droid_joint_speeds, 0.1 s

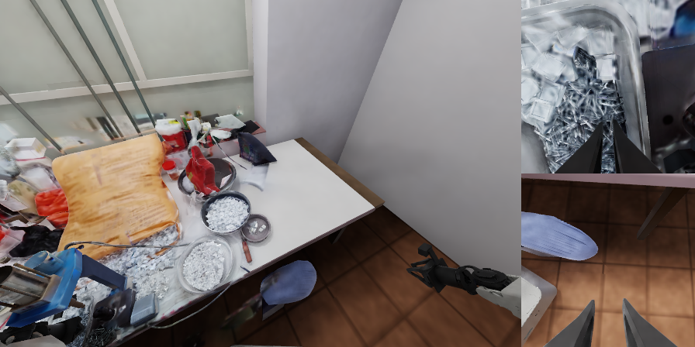R joints 13 -92 38 98 -67 -5 12, 400 -533 110, 47 27 -84, 50 -86 1, 30. L joints -8 8 63 -87 -65 45 79, 197 711 29, 18 7 -98, 33 -95 0, 11. Torso joints -304. Base. Camera 159 58 833, 74 2 -67, 2 -100 -1

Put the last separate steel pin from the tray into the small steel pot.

[0.00, 0.00, 0.00, 0.00, 0.00, 0.00, 0.00, 0.67, 0.25, -0.13, 0.30, 0.01, -0.31, -0.15, 0.05, 0.86, 0.000, 0.000, 0.000, 0.00]
